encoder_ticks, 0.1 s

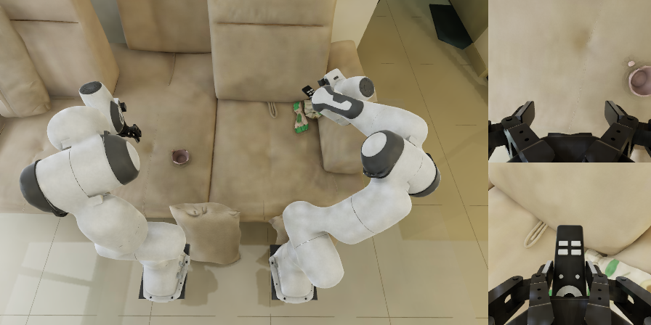R joints -70 37 58 -118 -5 167 -102, 691 -383 210, 57 27 -78, 56 -82 12, 39. L joints -1 -1 25 -139 1 138 -34, 442 441 183, 0 0 -100, 20 -98 0, 85. Camera -184 -37 1194, 47 -1 -88, 0 -100 2
1255,2465,2707,704,1986,3948,891,39,2034,2032,2328,462,2061,3620,1656,85

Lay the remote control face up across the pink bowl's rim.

1244,2453,2741,660,1982,3975,880,0,2034,2032,2328,462,2061,3620,1656,85
